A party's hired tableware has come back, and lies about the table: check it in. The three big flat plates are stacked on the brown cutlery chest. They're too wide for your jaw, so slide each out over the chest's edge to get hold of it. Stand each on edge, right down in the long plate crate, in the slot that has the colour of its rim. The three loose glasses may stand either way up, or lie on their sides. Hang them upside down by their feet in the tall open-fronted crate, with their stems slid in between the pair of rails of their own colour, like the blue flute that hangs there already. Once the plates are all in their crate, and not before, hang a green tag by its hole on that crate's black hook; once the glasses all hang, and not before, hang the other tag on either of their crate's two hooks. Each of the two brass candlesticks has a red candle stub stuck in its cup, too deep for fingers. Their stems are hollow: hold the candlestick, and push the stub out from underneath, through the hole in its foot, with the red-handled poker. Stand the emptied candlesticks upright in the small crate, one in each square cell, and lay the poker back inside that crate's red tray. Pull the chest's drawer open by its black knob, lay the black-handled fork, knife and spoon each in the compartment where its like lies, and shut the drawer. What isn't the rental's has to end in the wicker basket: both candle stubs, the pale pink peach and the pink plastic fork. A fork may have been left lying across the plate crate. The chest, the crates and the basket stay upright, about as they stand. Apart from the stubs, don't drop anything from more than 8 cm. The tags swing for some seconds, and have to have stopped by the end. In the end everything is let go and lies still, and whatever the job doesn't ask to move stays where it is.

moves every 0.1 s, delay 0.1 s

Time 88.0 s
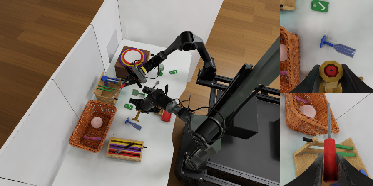C558 R473739409422525442444429544015 L497728362469594514593534482026

L490485500513478493490
L489487501512478493490
L489489502512478493490
L489490502512478493490
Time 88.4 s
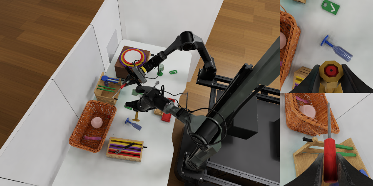C558 R473739409422525442444429544015 L494725362472594518596527510026

L489491502512478493490
L488491502512479493490
L488492503511481494490
L490493503509485495490
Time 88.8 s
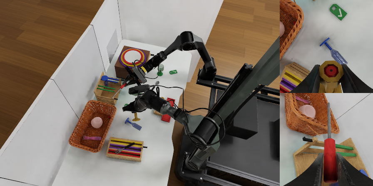C558 R473739409422525442444429544015 L491724361475594522592517535026

L491493503509486496490
L491493504509487496490
L490493504509486496490
L492493504507490497490
